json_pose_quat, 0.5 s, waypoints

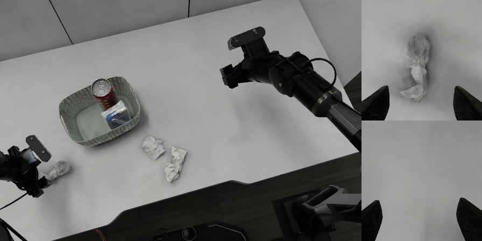R 375 -204 221, 58 16 -80, 26 -96 0, 73. L 260 355 74, 4 -16 -99, -93 -38 3, 63. Camera 20 31 933, 33 -8 -94, -24 -97 0
{"right": {"position": [0.375, -0.204, 0.221], "rotation": [0.043, -0.939, -0.126, -0.316], "gripper": 0.073}, "left": {"position": [0.260, 0.355, 0.074], "rotation": [0.058, 0.828, -0.555, 0.061], "gripper": 0.063}}

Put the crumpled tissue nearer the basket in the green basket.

{"right": {"position": [0.375, -0.204, 0.220], "rotation": [0.043, -0.940, -0.126, -0.315]}, "left": {"position": [0.267, 0.343, 0.018], "rotation": [0.051, 0.831, -0.550, 0.069], "gripper": 0.052}}
